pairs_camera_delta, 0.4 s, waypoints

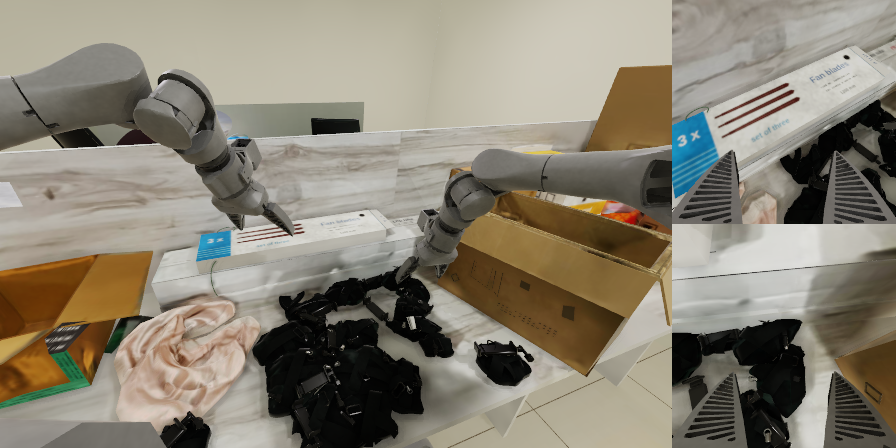R 246 158 807, -8 66 75, 98 -9 18, 118. L -167 10 649, 13 49 86, 97 10 -20, 119. Base. Camera 586, 0 -89 -46

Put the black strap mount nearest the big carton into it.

R: position x=-4 y=+32 z=+28 rotation rx=+0.0 ry=-0.4 rz=-0.1 | L: position x=+0 y=+0 z=+0 | base forward=+0 left=+0 turn_left=+0.0
